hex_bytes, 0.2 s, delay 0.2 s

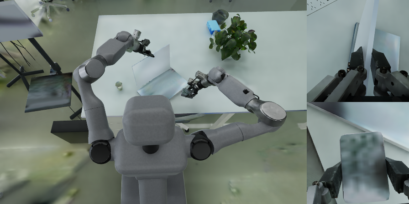R 247 1064 624, -41 90 12, 27 0 96, 60. L -4 938 861, 57 77 28, 73 -31 -61, 10. Camera 1192, 0 89 46, 100 0 0

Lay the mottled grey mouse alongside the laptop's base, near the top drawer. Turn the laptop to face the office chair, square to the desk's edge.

800800800800800800CA58118057F87F481F812BAA
